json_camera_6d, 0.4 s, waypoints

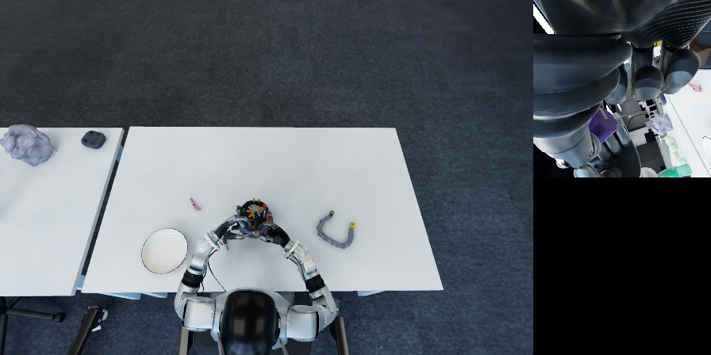R -22 195 933, -66 -25 -71, -30 -78 55, 18, tips -41 77 128, -38 109 127, -32 75 77, -47 78 73, -57 81 60. L -60 176 900, 94 23 -25, 28 -95 17, 23, tips 14 79 131, 11 115 130, 14 81 76, 29 84 75, 42 84 66. Camera 1121, 2 -48 -88
{"right": {"position": [-0.022, 0.195, 0.933], "rotation": [0.686, -0.580, -0.438, -0.303, -0.776, 0.553], "gripper": 0.018, "thumb": [-0.041, 0.077, 0.128], "index": [-0.038, 0.109, 0.127], "middle": [-0.032, 0.075, 0.077], "ring": [-0.047, 0.078, 0.073], "little": [-0.057, 0.081, 0.060]}, "left": {"position": [-0.060, 0.176, 0.900], "rotation": [0.202, 0.226, 0.953, 0.278, -0.946, 0.165], "gripper": 0.023, "thumb": [0.014, 0.079, 0.131], "index": [0.011, 0.115, 0.130], "middle": [0.014, 0.081, 0.076], "ring": [0.029, 0.084, 0.075], "little": [0.042, 0.084, 0.066]}}

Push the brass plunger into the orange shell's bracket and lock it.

{"right": {"position": [0.001, 0.169, 0.967], "rotation": [0.571, -0.407, -0.713, -0.075, -0.891, 0.448], "gripper": 0.000, "thumb": [-0.041, 0.077, 0.128], "index": [-0.038, 0.109, 0.127], "middle": [-0.032, 0.075, 0.077], "ring": [-0.047, 0.078, 0.073], "little": [-0.057, 0.081, 0.060]}, "left": {"position": [-0.135, 0.124, 0.900], "rotation": [0.052, 0.137, 0.989, -0.038, -0.990, 0.139], "gripper": 0.027, "thumb": [0.014, 0.079, 0.130], "index": [0.012, 0.114, 0.129], "middle": [0.014, 0.081, 0.076], "ring": [0.029, 0.084, 0.075], "little": [0.042, 0.084, 0.066]}}
